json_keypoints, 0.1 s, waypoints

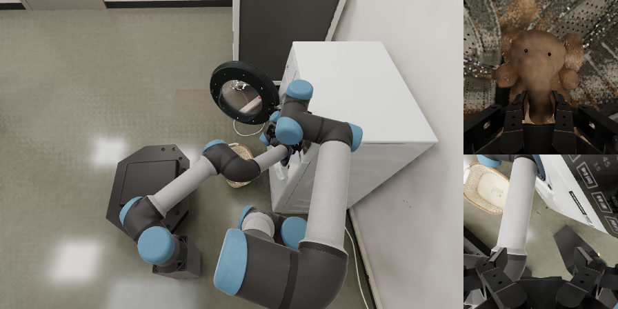R 319 -242 747, -4 1 -100, -66 -75 2, 85. L 557 -525 373, -36 -75 -55, -93 34 14, 31. Camera -167 -11 1503, 52 -3 -85, -7 -100 -1
{"right": {"points": [323.4, -243.0, 867.0, 353.0, -202.1, 746.2, 284.2, -281.3, 748.1]}, "left": {"points": [600.0, -434.4, 439.4, 533.4, -516.3, 376.9, 580.7, -533.4, 369.6]}}

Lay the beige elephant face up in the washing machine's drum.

{"right": {"points": [323.4, -243.0, 867.0, 353.0, -202.1, 746.1, 284.2, -281.3, 748.0]}, "left": {"points": [602.6, -432.9, 444.1, 551.6, -519.9, 378.4, 570.6, -526.3, 375.1]}}
